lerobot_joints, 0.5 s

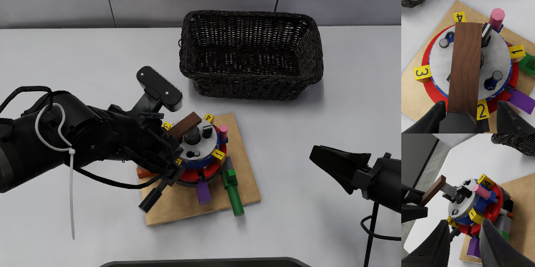R joints -14 63 -18 91 64 -77, 235 -173 207, 58 77 -26, 40 -55 -74, 24. L joints -41 83 -57 0 37 7, 271 54 174, 37 -39 -84, -71 -70 1, 35. Camera -9 9 698, 50 -1 -87, -1 -100 1
{"right_j1.pos": -14.3, "right_j2.pos": 62.6, "right_j3.pos": -17.9, "right_j4.pos": 91.4, "right_j5.pos": 63.9, "right_j6.pos": -76.7, "right_grip.pos": 24, "left_j1.pos": -41.3, "left_j2.pos": 82.6, "left_j3.pos": -57.0, "left_j4.pos": -0.5, "left_j5.pos": 36.7, "left_j6.pos": 7.5, "left_grip.pos": 35}

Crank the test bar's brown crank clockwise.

{"right_j1.pos": -14.3, "right_j2.pos": 62.6, "right_j3.pos": -17.9, "right_j4.pos": 91.4, "right_j5.pos": 63.9, "right_j6.pos": -76.7, "right_grip.pos": 24, "left_j1.pos": -42.5, "left_j2.pos": 79.6, "left_j3.pos": -58.4, "left_j4.pos": 3.0, "left_j5.pos": 39.1, "left_j6.pos": 2.2, "left_grip.pos": 36}
